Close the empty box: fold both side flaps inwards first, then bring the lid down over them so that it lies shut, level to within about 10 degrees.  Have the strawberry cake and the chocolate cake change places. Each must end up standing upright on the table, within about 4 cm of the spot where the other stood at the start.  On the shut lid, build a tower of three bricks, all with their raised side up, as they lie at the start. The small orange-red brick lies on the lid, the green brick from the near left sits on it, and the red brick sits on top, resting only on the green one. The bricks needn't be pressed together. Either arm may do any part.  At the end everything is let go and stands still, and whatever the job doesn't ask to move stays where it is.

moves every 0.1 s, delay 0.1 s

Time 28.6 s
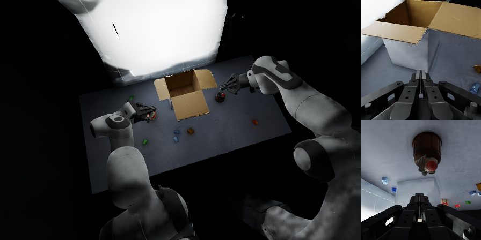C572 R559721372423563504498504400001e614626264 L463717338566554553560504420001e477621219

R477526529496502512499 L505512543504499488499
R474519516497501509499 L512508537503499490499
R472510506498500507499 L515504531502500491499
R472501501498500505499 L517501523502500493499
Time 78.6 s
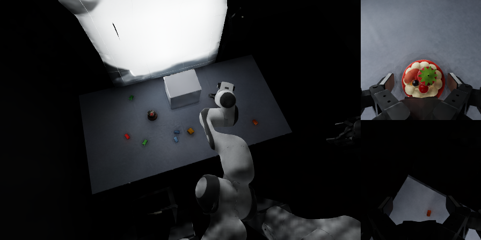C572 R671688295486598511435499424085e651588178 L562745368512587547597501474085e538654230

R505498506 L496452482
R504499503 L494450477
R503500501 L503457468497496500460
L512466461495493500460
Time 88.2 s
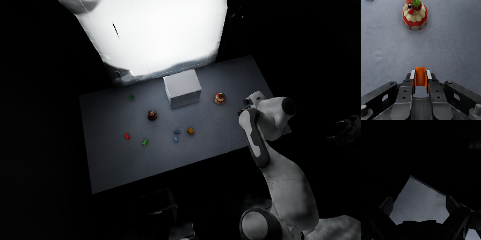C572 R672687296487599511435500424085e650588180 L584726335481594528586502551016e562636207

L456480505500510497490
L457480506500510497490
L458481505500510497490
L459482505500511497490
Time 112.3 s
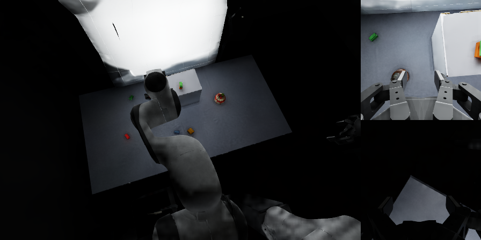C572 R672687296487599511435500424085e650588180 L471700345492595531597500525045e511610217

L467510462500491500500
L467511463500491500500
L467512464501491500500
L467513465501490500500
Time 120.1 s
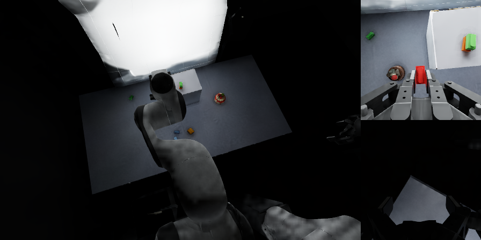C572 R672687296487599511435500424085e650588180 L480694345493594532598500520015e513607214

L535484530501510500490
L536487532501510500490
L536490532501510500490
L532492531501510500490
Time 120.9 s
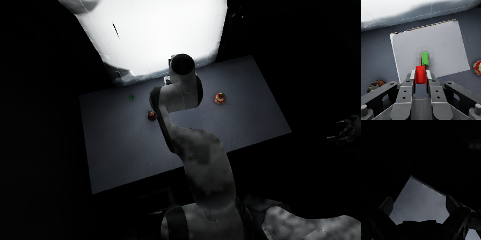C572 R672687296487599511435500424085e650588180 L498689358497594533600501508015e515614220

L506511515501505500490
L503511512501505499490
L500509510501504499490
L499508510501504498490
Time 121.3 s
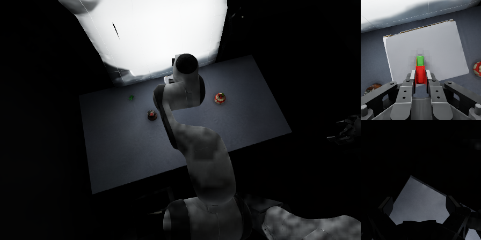C572 R672687296487599511435500424085e650588180 L500693360496594533600502507015e516618222

L499507509502504498490
L499507509502504498490
L500505509502504498490
L500503509502504498490
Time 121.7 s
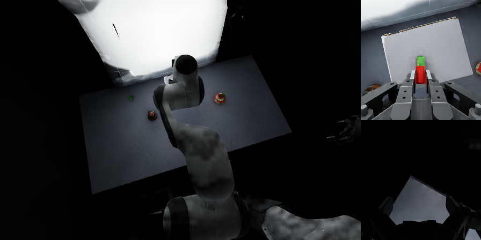C572 R672687296487599511435500424085e650588180 L500695360496595532600502507015e516619223

L501500509503504498490
L501499508503504498490
L501498507503504498490
L501498507503504498490
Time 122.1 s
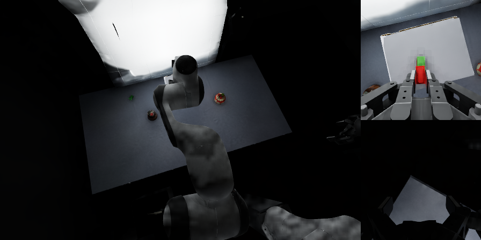C572 R672687296487599511435500424085e650588180 L500696361496595532600502506015e515620224

L500498506502503498490
L500499504
L501499503
L502500502
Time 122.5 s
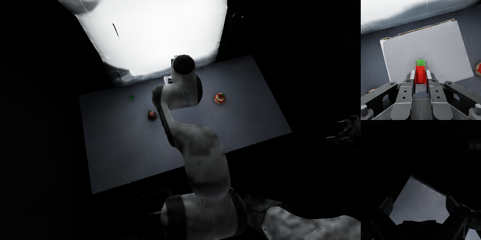C572 R672687296487599511435500424085e650588180 L499695362498594534600501504015e514620224

L502501501
L502501500
hold
hold
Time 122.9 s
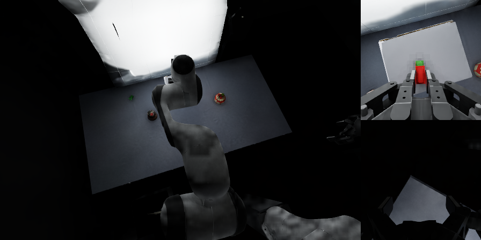C572 R672687296487599511435500424085e650588180 L500695363499594534600500503015e514620224

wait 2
L499500503
L499501506
L498502508
L497503509
L497503508
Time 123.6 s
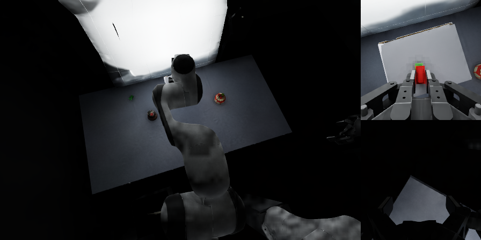C572 R672687296487599511435500424085e650588180 L500695364499594535600500503015e514621225

L498502505
L499501502
hold
hold
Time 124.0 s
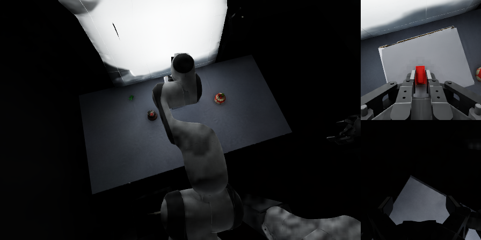C572 R672687296487599511435500424085e650588180 L500696366498594535600501503015e514624226

L499500498
hold
hold
hold
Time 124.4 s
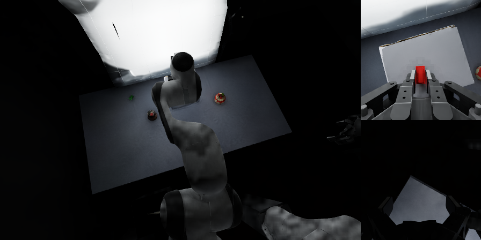C572 R672687296487599511435500424085e650588180 L499696366499594534600501503015e513624227

hold
hold
hold
hold
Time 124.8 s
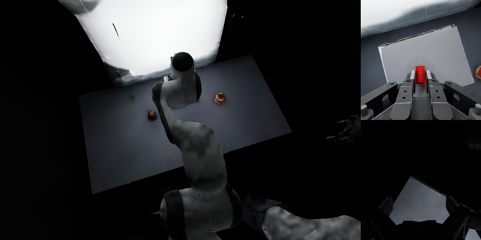C572 R672687296487599511435500424085e650588180 L499696366499594534600500503015e513624227

hold
L501500500
L502501501
hold
hold
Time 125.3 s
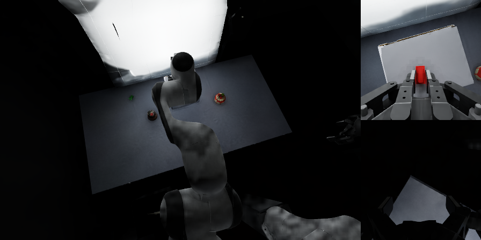C572 R672687296487599511435500424085e650588180 L500696366499594534600500503015e513624227

hold
hold
hold
L498500500
L497500500
L497499500
L497499500
L497499500
L498500500
L498500500
L498500500
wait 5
L500503500
L499506500
L500508500
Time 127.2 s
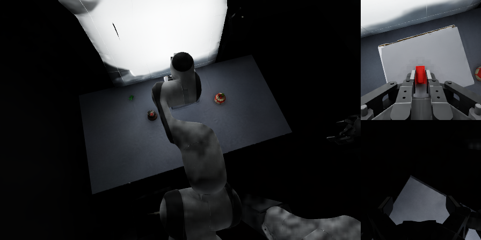C572 R672687296487599511435500424085e650588180 L499697366499594534600500504015e513625227

L500509500
L500506501501500500514
L500504501501500500510
L500504501501500500510
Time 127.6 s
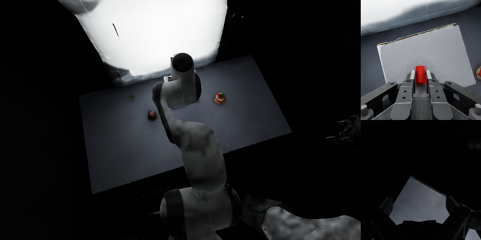C572 R672687296487599511435500424085e650588180 L499698366499594533600500504019e513625227

L500503501
L500501501501500500520
L500500501501500500520
L500485500501500500517
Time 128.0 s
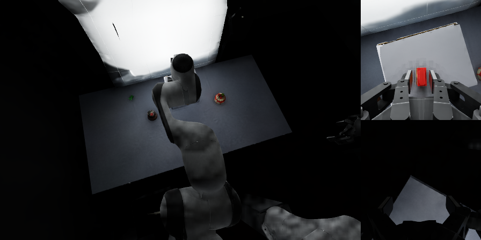C572 R672687296487599511435500424085e650588180 L499699366499594533600500504033e513626227

L500471499501500500507
L501459492
L500452484
L500460467
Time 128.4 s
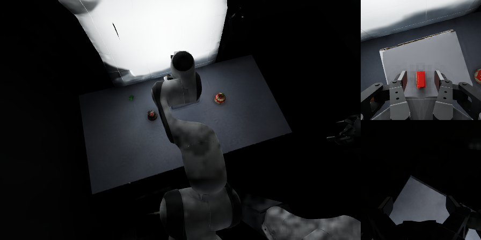C572 R672687296487599511435500424085e650588180 L500691368499593537600500503045e513623226

L500472452497500500500
L501485443496499500500
L503492436496499500500
L503495434497500500500
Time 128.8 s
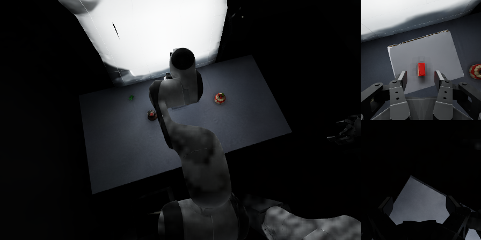C572 R672687296487599511435500424085e650588180 L499683359498593536600501503045e513613219

L503496435
L502497445
L501496450
L500497455
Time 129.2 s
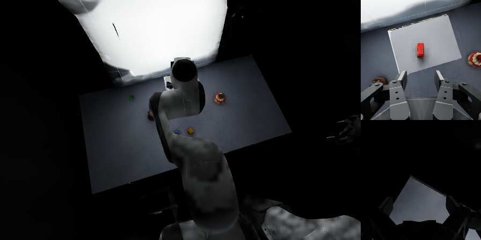C572 R672687296487599511435500424085e650588180 L500683349498593535600501503045e514604211

L500497459
L501497463
L501497467
L501497471
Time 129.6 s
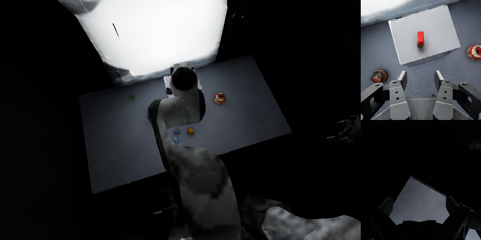C572 R672687296487599511435500424085e650588180 L500682341499594535600501502045e514599204

L500498473
L500498475
L500498475
L500498477
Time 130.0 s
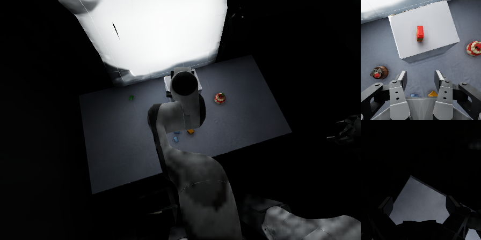C572 R672687296487599511435500424085e650588180 L500682338499594535600501502045e513597201

L500498480
L500498483
L500498486
L500498487
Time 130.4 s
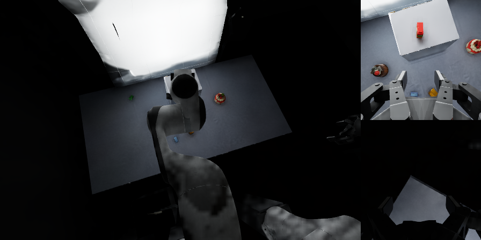C572 R672687296487599511435500424085e650588180 L501681335499594535600501502045e513595199

L500498489
L500499492
L500499495
hold
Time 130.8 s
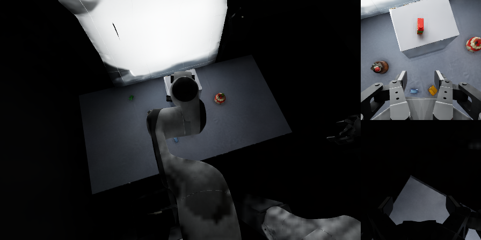C572 R672687296487599511435500424085e650588180 L501681332499594534600500503045e512594197

hold
L500500502
L500500503
L500500503
L500501503
L500501503
L500501503
L500501503
L500501503
L500501503
L500500503
L500500503
L500500503
L500500502
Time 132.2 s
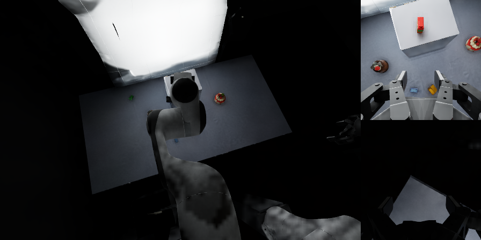C572 R672687296487599511435500424085e650588180 L501681332499594534600500503045e512594196

hold
hold
hold
hold
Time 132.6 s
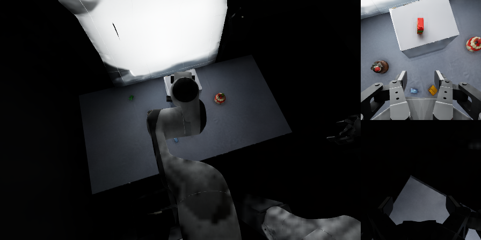C572 R672687296487599511435500424085e650588180 L501681333498594535600501503045e513594197

hold
hold
hold
hold
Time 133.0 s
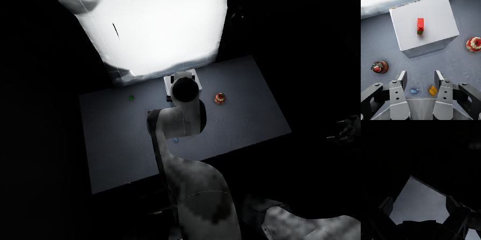C572 R672687296487599511435500424085e650588180 L501681333498594535600501503045e513594197

hold
hold
hold
hold
